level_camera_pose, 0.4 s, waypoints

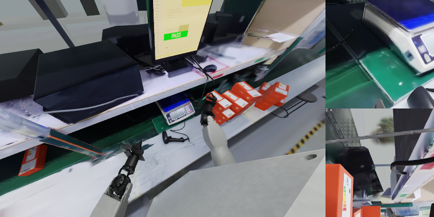R 353 516 481, 34 1 94, 2 -100 0, 80. L -135 572 165, 22 27 94, 97 -17 -17, 0. Base. Head -29 54. Camera 791, 0 81 59, 100 0 0
R588629370534501594502400500080 L466643291522527594597483483000 B500500500 E500500

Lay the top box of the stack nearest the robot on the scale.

R587632372538500592501400500080 L466643291522527594597482483000
